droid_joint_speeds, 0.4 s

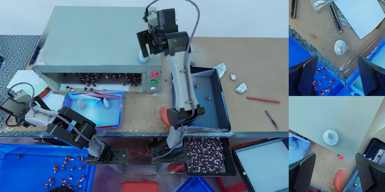R joints 13 102 136 -72 -10 -9, 397 -58 394, 72 34 -61, 44 -90 2, 77. L joints 67 91 64 -23 19 20, 195 521 132, 53 44 -72, 64 -77 0, 77. Camera -159 -4 926, 50 -3 -87, -3 -100 2

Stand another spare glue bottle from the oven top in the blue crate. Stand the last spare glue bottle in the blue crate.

[0.00, 0.00, -0.01, 0.01, 0.00, 0.01, 0.10, 0.00, 0.00, 0.00, 0.00, 0.00, 0.00, 0.11]
